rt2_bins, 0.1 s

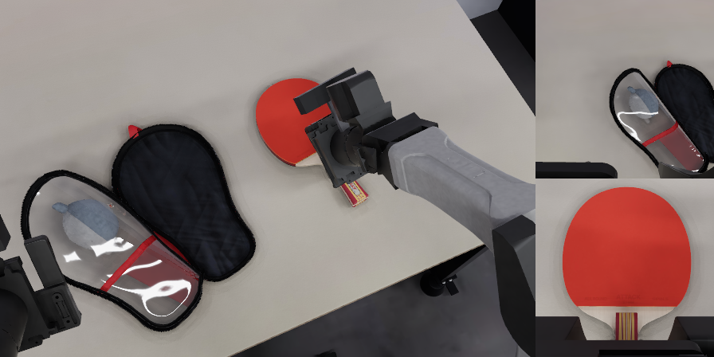R 439 -188 16, 48 11 -87, 22 -98 0, 25. L 335 248 214, 71 -1 -70, -1 -100 0, 74. Camera 137 37 841, 37 -13 -92, -33 -94 0

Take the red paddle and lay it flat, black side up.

0 128 129 136 134 126 124 255 129 116 129 111 124 130 16
